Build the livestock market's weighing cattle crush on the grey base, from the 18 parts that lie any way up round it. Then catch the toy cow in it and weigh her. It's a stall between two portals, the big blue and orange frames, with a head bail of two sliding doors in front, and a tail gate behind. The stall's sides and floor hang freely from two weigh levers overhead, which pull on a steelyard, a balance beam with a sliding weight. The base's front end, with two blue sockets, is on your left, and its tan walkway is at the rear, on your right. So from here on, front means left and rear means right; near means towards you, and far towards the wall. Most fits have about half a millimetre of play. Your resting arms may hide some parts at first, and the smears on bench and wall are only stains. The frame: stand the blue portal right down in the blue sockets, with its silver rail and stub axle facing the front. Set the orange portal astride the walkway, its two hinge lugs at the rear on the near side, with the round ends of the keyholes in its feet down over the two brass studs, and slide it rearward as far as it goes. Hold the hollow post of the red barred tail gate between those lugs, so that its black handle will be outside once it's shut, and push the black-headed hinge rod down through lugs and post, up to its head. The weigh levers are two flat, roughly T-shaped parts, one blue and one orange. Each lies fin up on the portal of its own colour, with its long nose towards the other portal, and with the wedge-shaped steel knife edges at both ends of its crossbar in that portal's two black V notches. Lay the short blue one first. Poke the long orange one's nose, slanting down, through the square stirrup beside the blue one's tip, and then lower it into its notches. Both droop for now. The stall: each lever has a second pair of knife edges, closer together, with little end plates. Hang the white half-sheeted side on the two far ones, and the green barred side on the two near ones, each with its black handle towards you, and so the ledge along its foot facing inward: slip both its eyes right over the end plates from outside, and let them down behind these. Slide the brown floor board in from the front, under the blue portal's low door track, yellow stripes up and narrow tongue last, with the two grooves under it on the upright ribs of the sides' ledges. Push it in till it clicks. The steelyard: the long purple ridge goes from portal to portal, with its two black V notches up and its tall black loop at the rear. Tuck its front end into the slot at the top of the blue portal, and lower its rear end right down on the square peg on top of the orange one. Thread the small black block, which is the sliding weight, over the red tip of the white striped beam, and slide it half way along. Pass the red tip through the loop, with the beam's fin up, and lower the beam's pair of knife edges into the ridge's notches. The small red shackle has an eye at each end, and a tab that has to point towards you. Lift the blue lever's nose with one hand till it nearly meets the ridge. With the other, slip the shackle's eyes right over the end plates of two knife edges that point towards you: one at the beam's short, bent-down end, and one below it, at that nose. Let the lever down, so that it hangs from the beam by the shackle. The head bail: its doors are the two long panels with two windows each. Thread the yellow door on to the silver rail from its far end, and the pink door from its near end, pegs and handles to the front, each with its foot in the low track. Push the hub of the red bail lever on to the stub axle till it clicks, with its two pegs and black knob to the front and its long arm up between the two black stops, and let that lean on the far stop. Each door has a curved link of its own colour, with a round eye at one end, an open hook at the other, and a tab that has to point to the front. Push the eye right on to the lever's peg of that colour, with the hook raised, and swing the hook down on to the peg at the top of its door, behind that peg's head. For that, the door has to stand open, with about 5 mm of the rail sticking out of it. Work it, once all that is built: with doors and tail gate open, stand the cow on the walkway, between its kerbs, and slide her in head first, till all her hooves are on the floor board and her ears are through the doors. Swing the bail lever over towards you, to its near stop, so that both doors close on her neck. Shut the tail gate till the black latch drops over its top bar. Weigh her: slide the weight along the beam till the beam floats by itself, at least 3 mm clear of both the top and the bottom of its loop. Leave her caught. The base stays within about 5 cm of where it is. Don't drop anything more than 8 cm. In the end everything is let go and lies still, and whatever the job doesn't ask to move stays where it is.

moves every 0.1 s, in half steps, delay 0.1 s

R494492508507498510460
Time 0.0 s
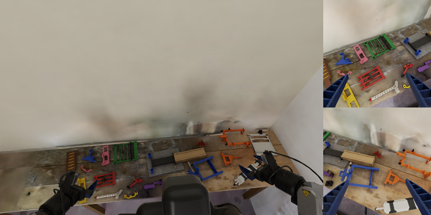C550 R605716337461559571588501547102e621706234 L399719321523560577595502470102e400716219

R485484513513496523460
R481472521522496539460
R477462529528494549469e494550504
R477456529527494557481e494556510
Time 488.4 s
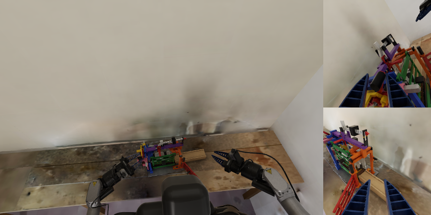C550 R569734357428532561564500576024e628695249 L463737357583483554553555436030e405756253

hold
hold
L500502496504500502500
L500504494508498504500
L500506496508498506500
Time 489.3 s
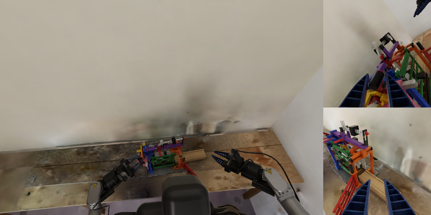C550 R569734357428532561564500576024e628695249 L463738355582483554551563442030e408758252

L500506496506498504500
L500506496506498504500
L500506494
L500500500
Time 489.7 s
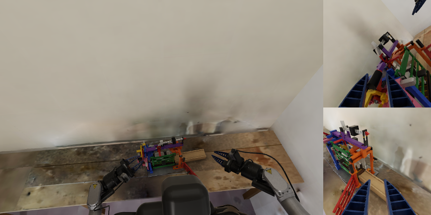C550 R569734357428532561564500576024e628695249 L463739355582483554550567445030e408758251

L500500500
hold
hold
hold
R494500498502490502482 L492500500
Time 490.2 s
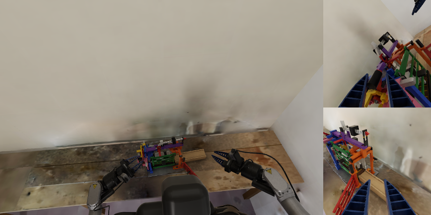C550 R569734357428532561564500576024e628695250 L463739355582483554550567445031e408758251

R490502496506480506482 L486498497
R482508495510464506492 L482498493
R472516491512452505500 L479502489
R466522490512450499500 L477506487
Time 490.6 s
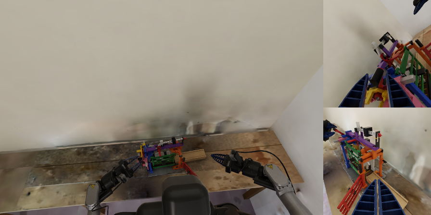C550 R565736354415527546547497588002e630698257 L460738353583483553549567445031e408757251

R463526488512452495500 L477506487
R465524488510462493500 L477506487498498500500
R472522491508470490500 L477506487496498500500
R478516491506476492500 L473504487484496499500
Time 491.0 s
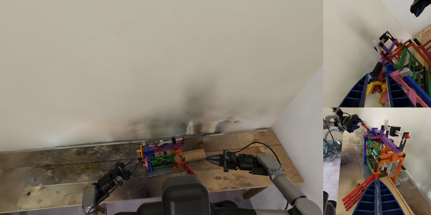C550 R557741351406527520517488598002e631696275 L456739351583483554550567445031e407756248

R482514493504480492500 L469502488474494499500
R482514491506480492500 L467500488472494499500
R480514491506480492500 L465498488472494499500
R475516489511476489500 L465496488472492499500
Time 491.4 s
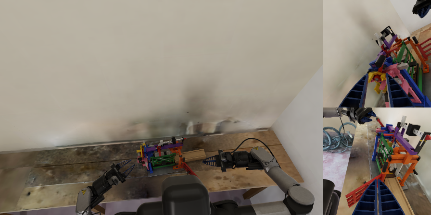C550 R553745348405532506501484599002e630694285 L449739349580492559553555435031e403749242

R469518486513470487500 L462494490472492499500
R461524482517464481500 L462494490472492499500
R455528480519460477500 L462492492472490499500
R453528474521458473500 L462492492472490499500
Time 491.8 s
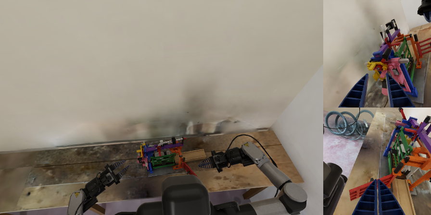C550 R547751344412546488475477594002e629702291 L442738347576504564558539429031e397738237

R455530472524458469500 L464492492474490499500
R461530474524460467500 L466492494474488499500
R465530476524464465500 L468492494474488497500
R473526481524468465500 L470492495474488497500
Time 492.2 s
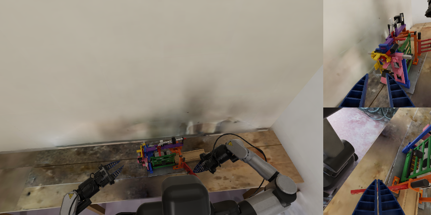C550 R540759339432568475444473579002e625706302 L434736346571515569565523428031e394727233

R479524483524470467500 L472492497474486497500
R487520487524476469500 L480494497478488499500
R491520490524478469500e472474541 L486498495480490499500
R496518496524480469500e470468541 L490498498484490497500
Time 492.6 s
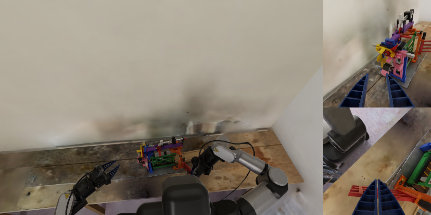C550 R537765336456587478425478563002e619705312 L429735345565526571572509431031e393717230

R502516500524482469500 L492500498486492497500
R506510502519486473500 L496502498488494499500
R506508504517490479500 L498500500492496500500
R502504502509494488500e487478511 L500500498
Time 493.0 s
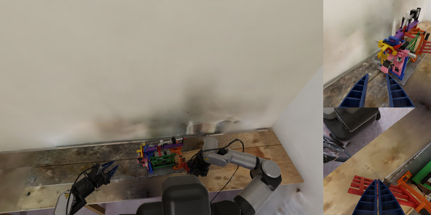C550 R538768337477597489416486552002e613701319 L427734345562531572576501435031e393711229

Re496480502
R504498502
R504498502
hold
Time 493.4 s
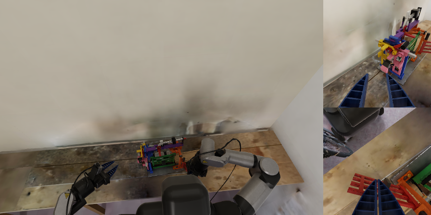C550 R538769337480598490414488549002e612699320 L427734345561532572576500435031e392710229

hold
hold
R508504506
R513506511
R517506513502502502500
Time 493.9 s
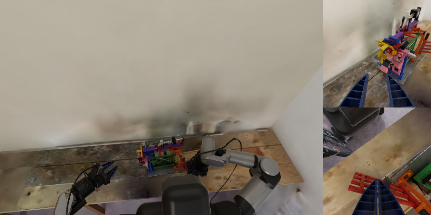C550 R539769338480598490414488549002e613698319 L428734345562532572576500435031e393710229

R519504515e517472479
R531502522504502506500e524466467
R541500530508502508500
R542502534508504508500
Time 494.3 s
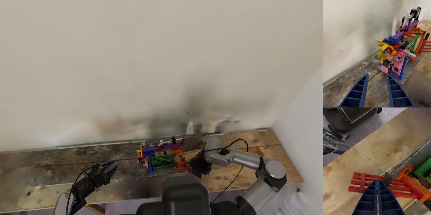C550 R543770342476597493414483549002e616695315 L428734345562532572576500435031e393710229

R538502536508504508500
R534500542507502510500
R530500544509502510500
R526500547509504510500
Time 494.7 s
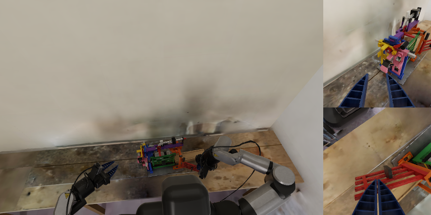C550 R550770350469595499416473547002e621692307 L427734345562532572576500435031e393710229

R520500547509502512500
R513500553511502513500
R511500553511502511500
R501500550509500510500
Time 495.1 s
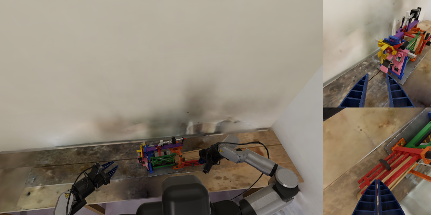C550 R554769360461592507419462545002e623693304 L427734345562532572576500435031e393710229

R495500552509500512500
R487498551509500512500
R486498549509502510500
R478498547509502510500
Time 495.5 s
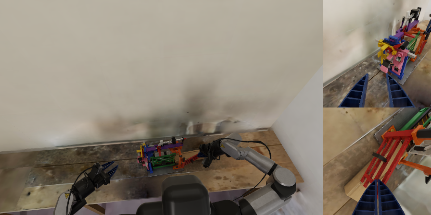C550 R552769371454588513423453542002e622696306 L427734345562532572576500435031e393710229

R474500543509500510500e493534518
R468500540509500512500e491536518
R464500538507502512500
R460500534507502510500
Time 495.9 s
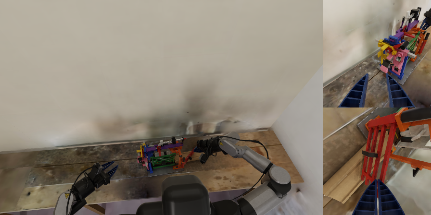C550 R547769380447582520427444539002e621701309 L427734345562532572576500435031e393710229

R456498532509500512500
R453500526509500512500
R453502522509500512500
R451502514509500512500
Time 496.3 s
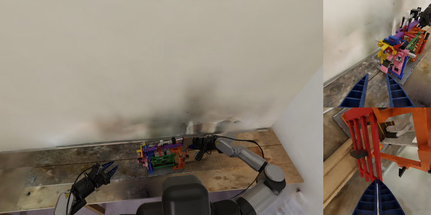C550 R538768386440576526433435535002e618705313 L427734345562532572576500435031e393710229

R453502510507500510500
R470502500504498506500
R488502497e498514500
R498502496
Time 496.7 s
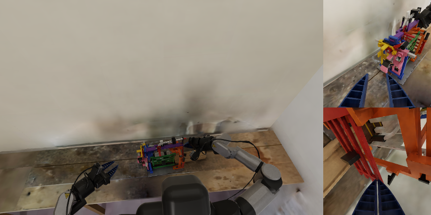C550 R531768389436571529437430532002e617709314 L427734345562532572576500435031e393710229

R496500496
hold
hold
hold
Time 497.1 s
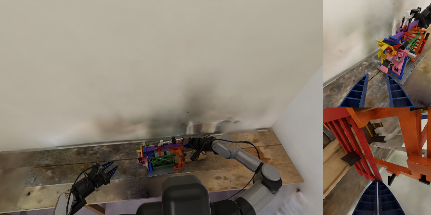C550 R531768388436571529437429532002e617710314 L427734345562532572576500435031e393710229

hold
R496500500
R494500500
R492500500502500502500
R492500500
R492502500
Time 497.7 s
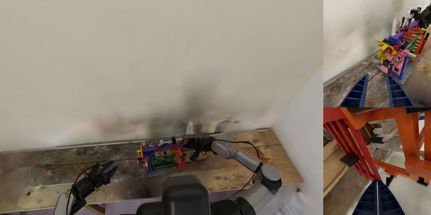C550 R530768388435570530437429531002e617710314 L427734345562532572576500435031e393710229

R492500500
R490500499502500502500
R490500499
R492502498
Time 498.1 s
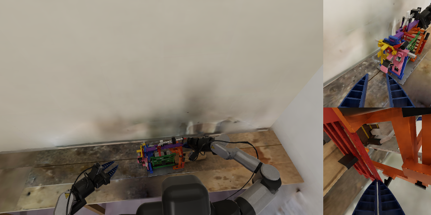C550 R528768388435569530438428531002e617710314 L427734345562532572576500435031e393710229

R492500500502500502500
R490500501
R492502500
R492500500500500502500
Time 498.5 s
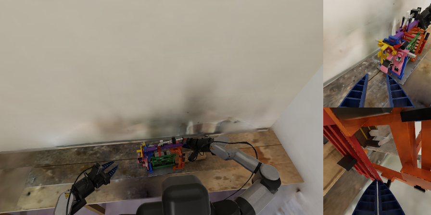C550 R527768388434568531439427530002e617711314 L427734345562532572576500435031e393710229

R492498500502500504500
R490500499
R492502500
R494500500
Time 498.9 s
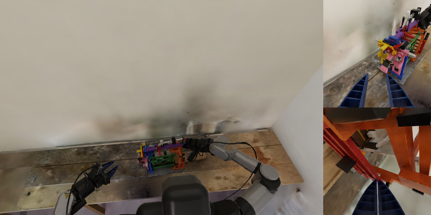C550 R525768388433567531440426530001e616711314 L427734345562532572576500435031e393710229

hold
hold
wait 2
R496500500
R494500500
